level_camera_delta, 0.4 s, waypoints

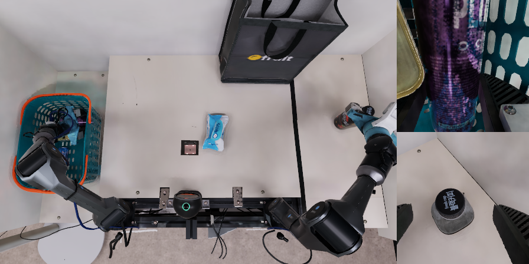R 570 771 217, 43 68 59, 81 0 -59, 93. L -520 1060 274, 5 90 43, -2 -43 91, 57. Camera 1095, 0 98 21, 100 0 0

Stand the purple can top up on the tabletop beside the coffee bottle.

R458469470498499502501 L493476504500501502459
